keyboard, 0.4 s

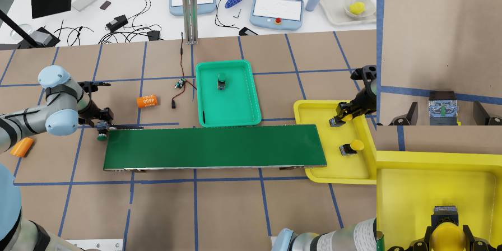R 538 706 340, 0 100 0, 100 0 1, 40. L -407 757 360, 0 100 0, 99 0 13, 71. Camera 792, -5 91 41, 100 6 0

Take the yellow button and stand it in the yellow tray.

R> f4 x40 L> f3
